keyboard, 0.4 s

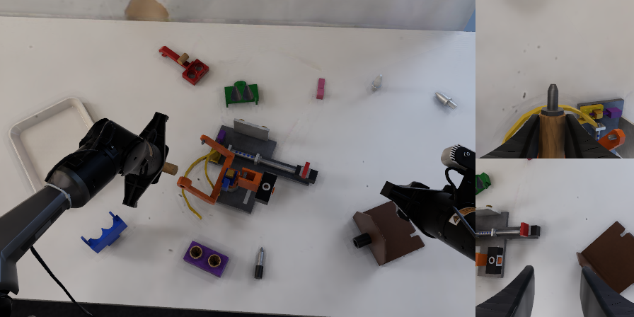R 251 627 227, -15 80 58, 88 37 -29, 34. L -164 727 334, 6 95 31, 33 -31 89, 18. Camera 873, -2 90 43, 100 2 0

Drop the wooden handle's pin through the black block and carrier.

R> a40 r4 w7 k4 e4 j14 x1 L> d39 r14 s27 k4 e2 l13 x18
